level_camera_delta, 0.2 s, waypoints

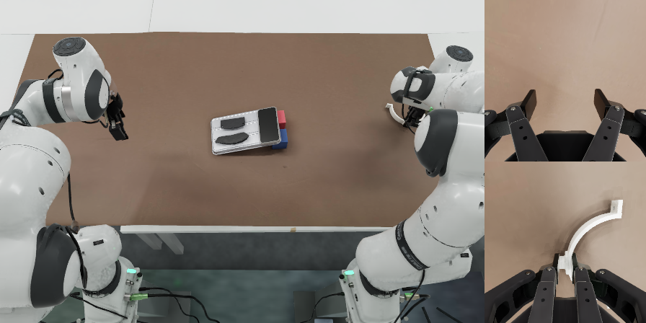R 567 1067 652, 0 100 0, 29 0 96, 18. L -367 923 551, 2 100 1, -25 0 97, 76. Camera 1092, -1 90 43, 100 1 0

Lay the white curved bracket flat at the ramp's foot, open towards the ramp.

R462444494499507500482 L481495493499502501499
